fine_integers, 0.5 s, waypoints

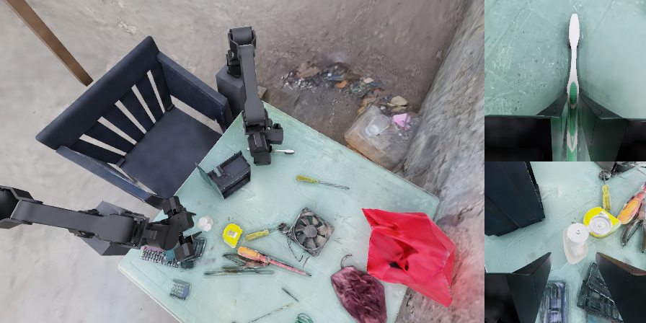R 296 -233 87, 37 53 -76, 82 -57 0, 56. L 344 162 15, 36 19 -91, 49 -87 1, 9. Camera 473 -223 862, -21 31 -93, 83 56 0
29614,-23335,8737,-23767,-12443,-8716,5592,34434,16191,1530,-28846,-7508,-6172,931

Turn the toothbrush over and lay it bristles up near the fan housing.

29615,-23338,8738,-23769,-12442,-8714,5531,34392,16105,4515,-29000,-7873,-6123,0
